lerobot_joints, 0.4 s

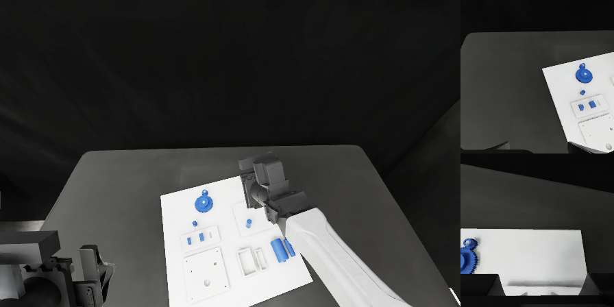R joints 15 127 105 -24 0 1, 548 -99 79, 67 18 -72, 25 -97 -1, 29. L joints -1 72 72 -40 0 1, 341 243 228, 76 -2 -65, -3 -100 0, 74. Camera 269 -7 642, 63 -4 -77, -6 -100 1
{"right_j1.pos": 15.4, "right_j2.pos": 127.3, "right_j3.pos": 105.2, "right_j4.pos": -23.7, "right_j5.pos": 0.1, "right_j6.pos": 0.9, "right_grip.pos": 39, "left_j1.pos": -1.2, "left_j2.pos": 72.1, "left_j3.pos": 71.8, "left_j4.pos": -40.4, "left_j5.pos": 0.2, "left_j6.pos": 0.7, "left_grip.pos": 100}

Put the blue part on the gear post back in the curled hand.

{"right_j1.pos": 21.5, "right_j2.pos": 128.8, "right_j3.pos": 109.2, "right_j4.pos": -22.5, "right_j5.pos": 0.3, "right_j6.pos": 0.9, "right_grip.pos": 51, "left_j1.pos": -1.2, "left_j2.pos": 72.1, "left_j3.pos": 71.8, "left_j4.pos": -40.4, "left_j5.pos": 0.2, "left_j6.pos": 0.7, "left_grip.pos": 100}
